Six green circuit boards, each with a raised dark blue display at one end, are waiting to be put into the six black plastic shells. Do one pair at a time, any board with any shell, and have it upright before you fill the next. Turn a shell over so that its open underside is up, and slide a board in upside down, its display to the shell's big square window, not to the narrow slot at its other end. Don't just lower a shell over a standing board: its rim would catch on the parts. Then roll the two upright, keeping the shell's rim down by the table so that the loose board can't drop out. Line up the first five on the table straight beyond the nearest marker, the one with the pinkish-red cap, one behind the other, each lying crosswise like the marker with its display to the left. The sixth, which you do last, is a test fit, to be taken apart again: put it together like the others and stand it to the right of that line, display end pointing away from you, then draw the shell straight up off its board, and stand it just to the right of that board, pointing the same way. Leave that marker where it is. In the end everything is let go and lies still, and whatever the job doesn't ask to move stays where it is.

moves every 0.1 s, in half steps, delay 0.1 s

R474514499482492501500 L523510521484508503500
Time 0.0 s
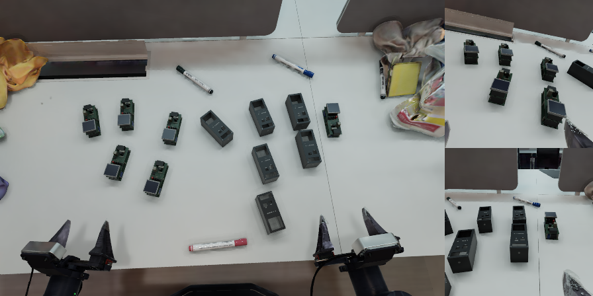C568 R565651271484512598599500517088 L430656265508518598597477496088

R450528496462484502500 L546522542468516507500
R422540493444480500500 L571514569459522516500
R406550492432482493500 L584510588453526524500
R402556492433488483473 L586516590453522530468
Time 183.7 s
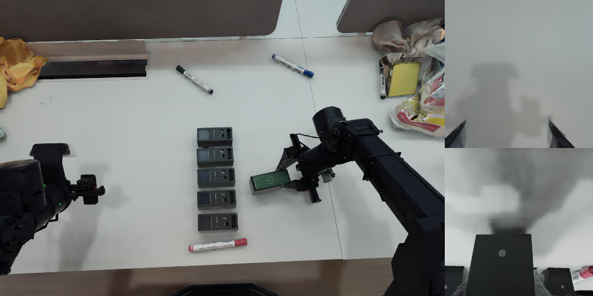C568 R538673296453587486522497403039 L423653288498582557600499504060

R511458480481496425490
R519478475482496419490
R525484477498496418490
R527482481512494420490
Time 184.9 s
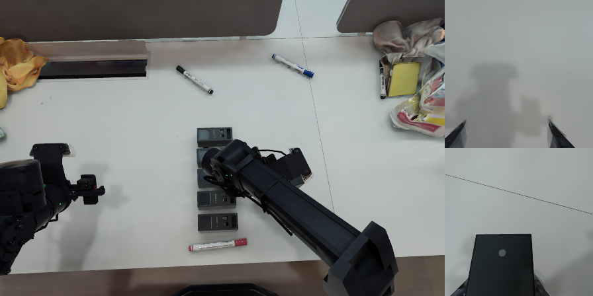C568 R541666291572565526537497407039 L423653288498582557600499504060

R509516512515492483490
R507510512511494488490
R504504510508498494508
R504504510506500496500
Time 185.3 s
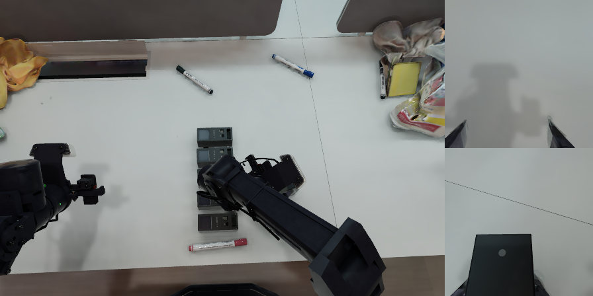C568 R542668291575559531540498408039 L423653288498582557600499504060

R504504510506500496524
R504504510506498498524
R508500508500498508514
R508494506493498518500
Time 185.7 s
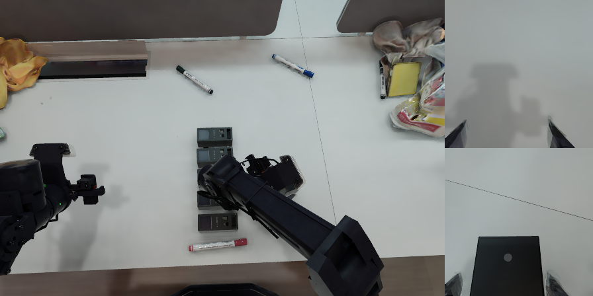C568 R542670292574560532540500408063 L423653288498582557600499504060

R506494506482498541500
R504500502473498559500
R500500504471496569500
R496502504471494573500
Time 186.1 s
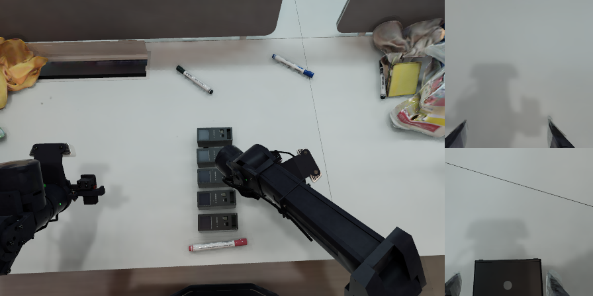C568 R544669293549584521537501407063 L423653288498582557600499504060

R494504502469494573500
R494502500469492573500
R494500500471492573500
R492496498471492575500
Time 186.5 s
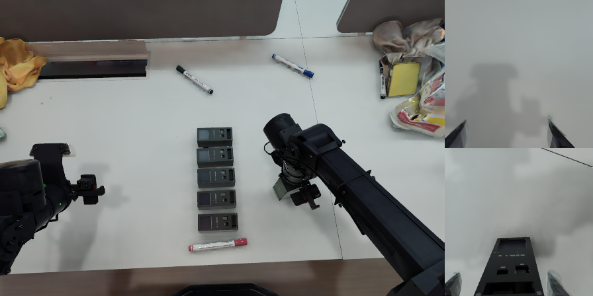C568 R545670293505600502537499407063 L423653288498582557600499504060

R492494498471494575500
R492494498471494575500
R492494494469494575500
R492490494469494577500
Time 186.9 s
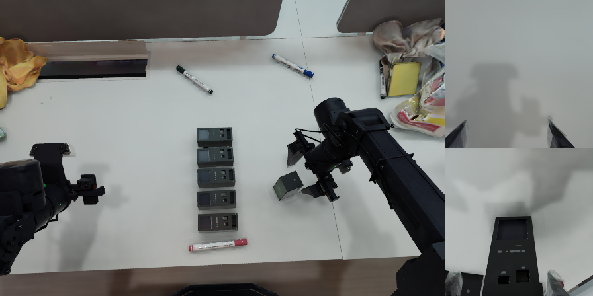C568 R546670294460590483538499407063 L423653288498582557600499504060

R492486494473496569500
R492484494477496561500
R490486496488496538500
R490488496495498518500
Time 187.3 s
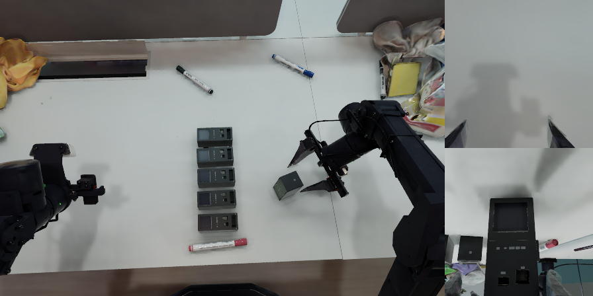C568 R546669293432567470539499408063 L423653288498582557600499504060

R492490498500500508500
R494492498
R494494498
R494494498
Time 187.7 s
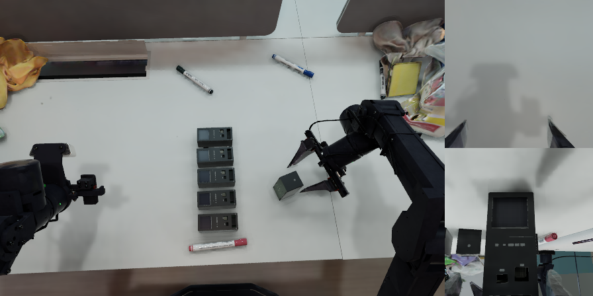C568 R545668293431565470540500408063 L423653288498582557600499504060

R496496500
R498496500
hold
hold
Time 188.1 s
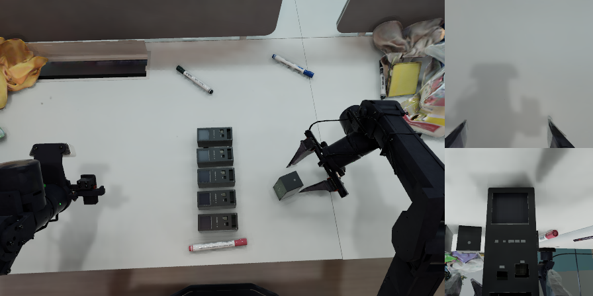C568 R545668293430564470539500408063 L423653288498582557600499504060

hold
R496498496
R492498490
R494498492502500500460
R496498498502500500460
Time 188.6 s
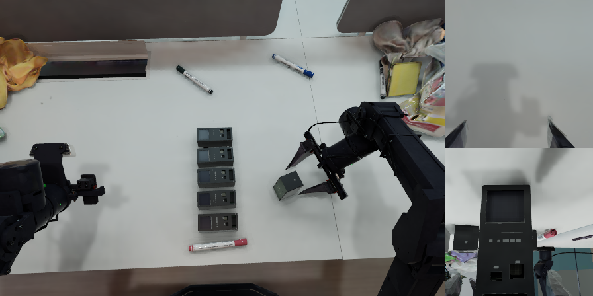C568 R544668291430564469540500408049 L423653288498582557600499504060

R500500502502502500460
R500502502500502500461
R498480502506502498461
R494460504514504499461
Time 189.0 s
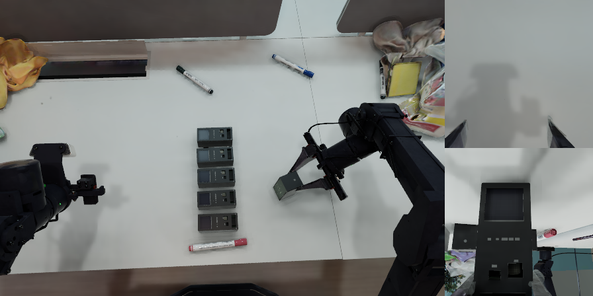C568 R544667292429564470539501408039 L423653288498582557600499504060

R484464507542510500490
R475482513564516501490
R467496525578518507490
R467500533581518514490
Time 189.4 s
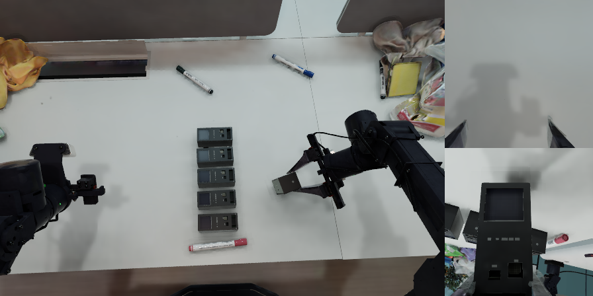C568 R540664291428569503531536412039 L423653288498582557600499504060

R466496535579516520490
R468486535577514523490
R477490533554490502490
R487500531533470477490
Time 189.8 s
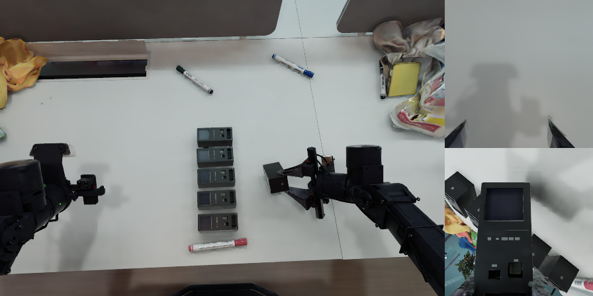C568 R535665293424558529524566429039 L423653288498582557600499504060

R493512520526460461490
R496524504520458455490
R496516500524460453490
R496510500528462453490
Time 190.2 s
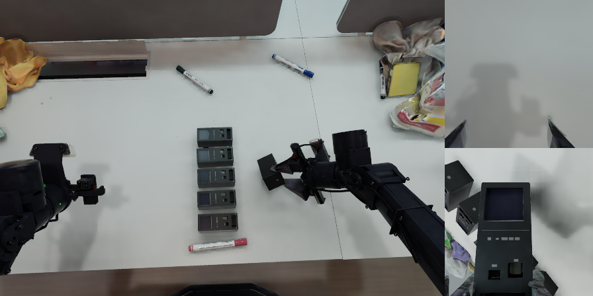C568 R534667295434573518557564448039 L423653288498582557600499504060

R496508500532466453490
R494508502534468453490
R496508500538472454490
R496510500540476454490
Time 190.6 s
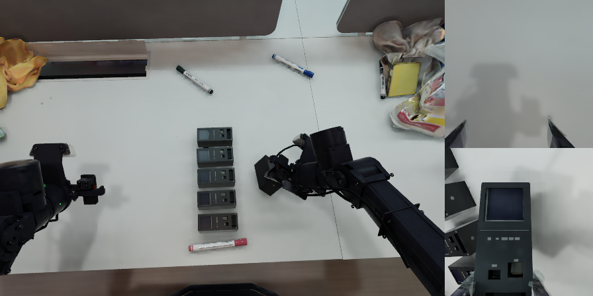C568 R532669292453586520582551474039 L423653288498582557600499504060

R496514502544480454490
R496518502548484454490
R498520504550488454490
R498524506552492454490
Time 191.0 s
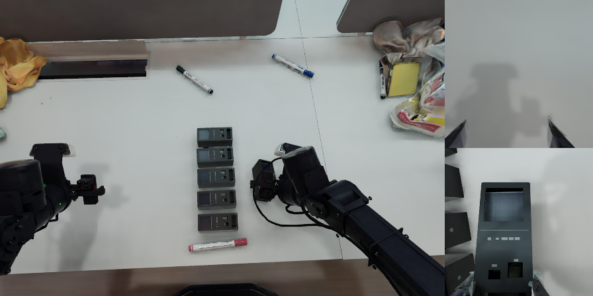C568 R529673289474589537596529498039 L423653288498582557600499504060

R500524510550498458490
R501524512548502462490
R503516516537504472490
R507514514529506477490
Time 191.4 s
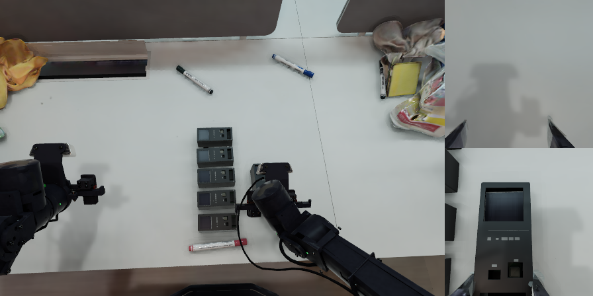C568 R528678287490581558599506508039 L423653288498582557600499504060

R509506514519506487490
R509500512512506493490
R509496512508506496490
R509496512506506496490
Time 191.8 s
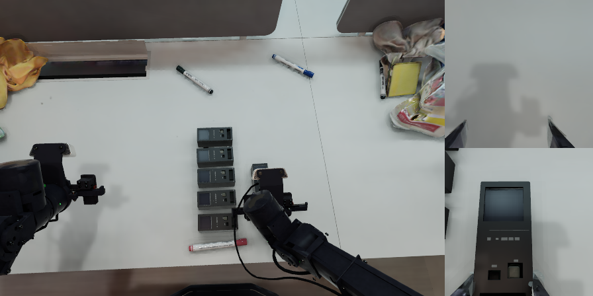C568 R528679287494578562600502508039 L423653288498582557600499504060

R509496512506506496490
R510496510506506496490
R508496510506504498490
R506496506
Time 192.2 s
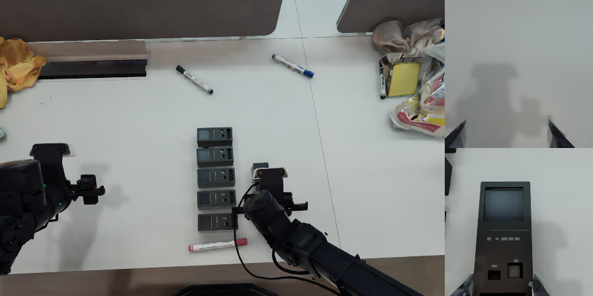C568 R528679288496577564600500506039 L423653288498582557600499504060

R502496504
hold
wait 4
R498500498498500500508
R496502496
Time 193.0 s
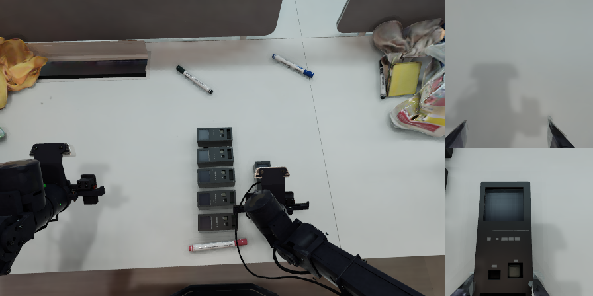C568 R529679289496576565600500506039 L423653288498582557600499504060

R498504498496500500514
R498504498496500500510
R498504496
R498506496
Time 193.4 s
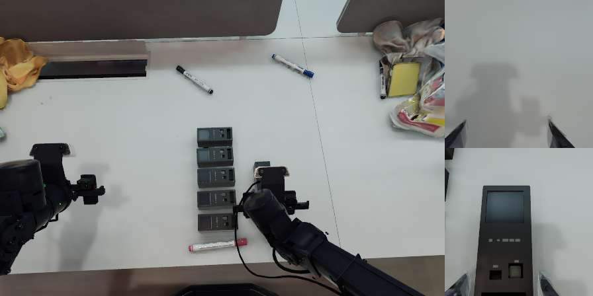C568 R529678289497576564600500506050 L423653288498582557600499504060

R498506496
R498504496
R498504496498500500460
R496502498498500502460
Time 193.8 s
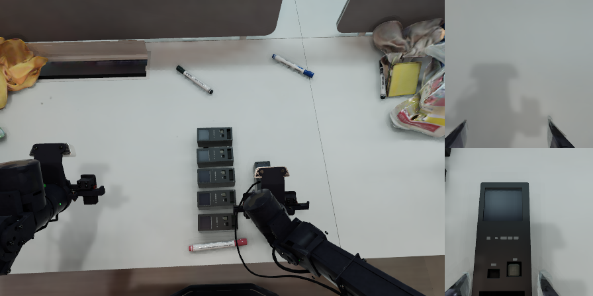C568 R529679289497577564600499505039 L423653288498582557600499504060

R498502498500500502461
R498502498500498500461
R498490498500498500461
R498480498
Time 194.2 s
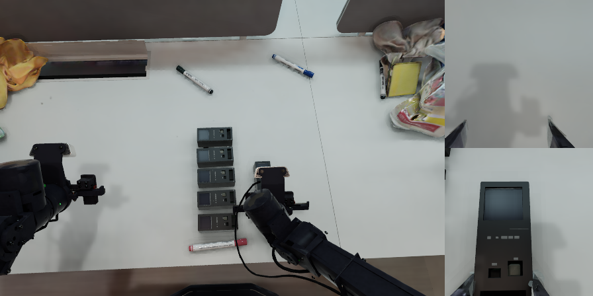C568 R529679289497577564600500505039 L423653288498582557600499504060

R498470498
R500464502
R502464502
R502464500
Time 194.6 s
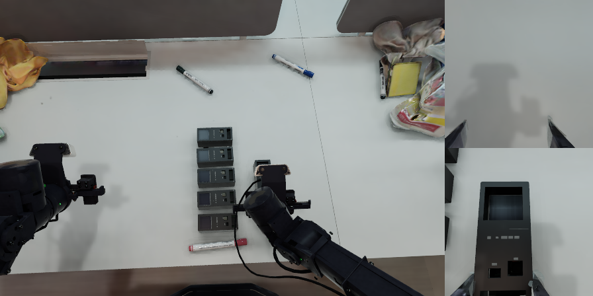C568 R529673288496577563600500506039 L423653288498582557600499504060

R502464500
R502464500
R516456501
R532448501
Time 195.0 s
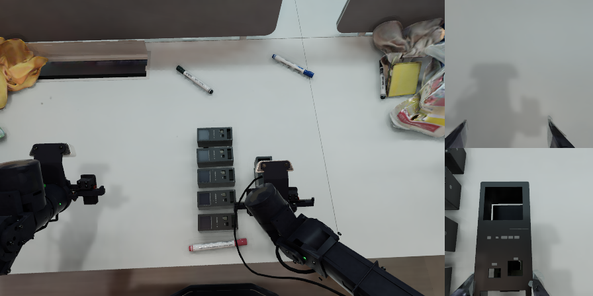C568 R529667288496578563600500506039 L423653288498582557600499504060

R570470505
R600498506
R572542505
R526564505
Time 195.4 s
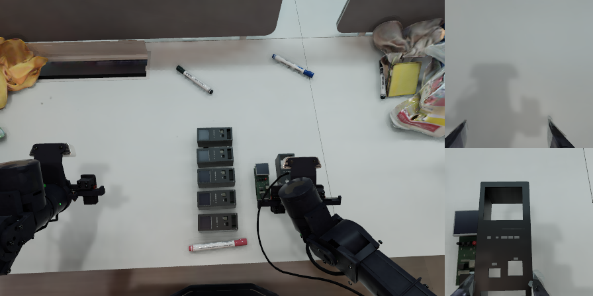C568 R545667289498578563600500504039 L423653288498582557600499504060

R500564506
R498548510
R495526512
R498518508
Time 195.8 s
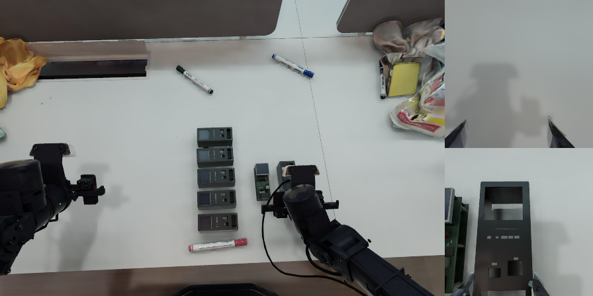C568 R545678289497578562600500506039 L423653288498582557600499504060

R500506506504500500508
R500504504
R502502502500500500514
R502502502500500500510
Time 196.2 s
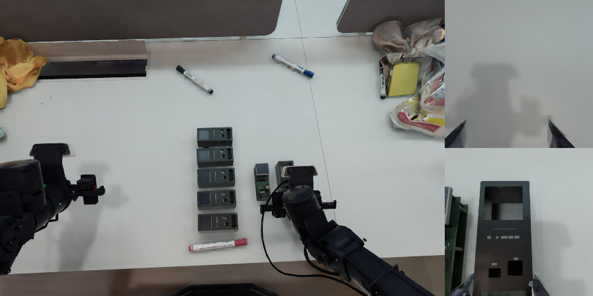C568 R544679289496578563600501506045 L423653288498582557600499504060

hold
hold
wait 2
R502476502
R502452500
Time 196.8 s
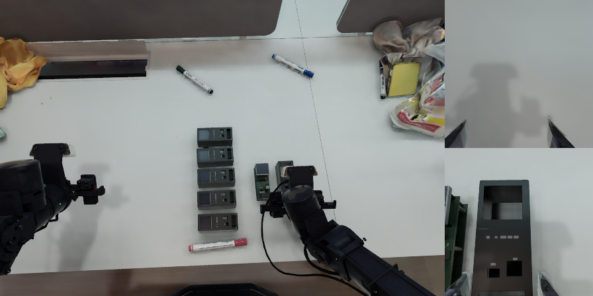C568 R544677289496578563600501506050 L423653288498582557600499504060

R484412497502492498500
R468394491500482498500
R451384484496472498500
R443386477494466496500
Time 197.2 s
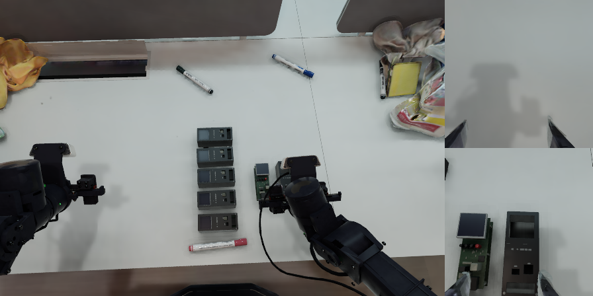C568 R538658290489576564599501515050 L423653288498582557600499504060

R439390475494466496500
R443392477494466496500
R457416482496474496500
R469442483496480496500
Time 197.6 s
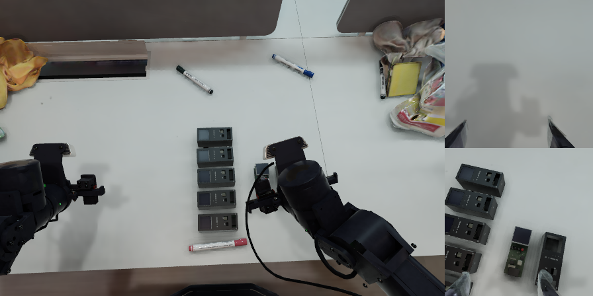C568 R527636287477577560594501535050 L423653288498582557600499504060

R487476487496490496500
R496492492496496498500
R500500496
hold
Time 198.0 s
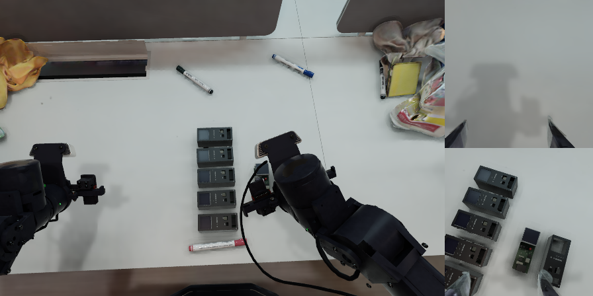C568 R525634286476579557592500539050 L423653288498582557600499504060

hold
hold
hold
hold
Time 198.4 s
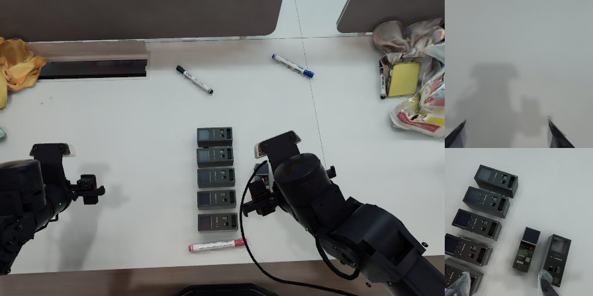C568 R525633286476579557592500539050 L423653288498582557600499504060

hold
hold
hold
hold
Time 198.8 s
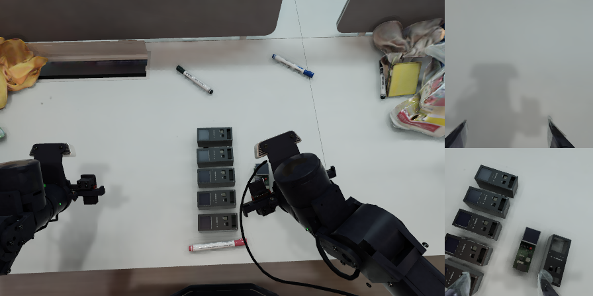C568 R525633286476579557592500539050 L423653288498582557600499504060

hold
hold
hold
hold
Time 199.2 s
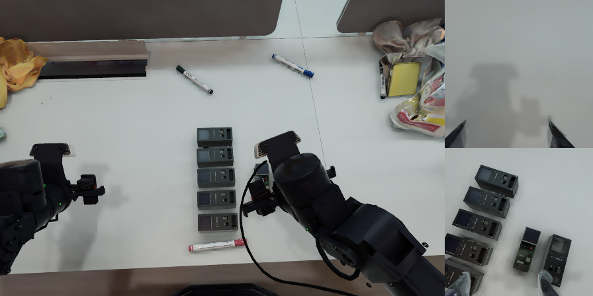C568 R525633286476579557592500539050 L423653288498582557600499504060

done
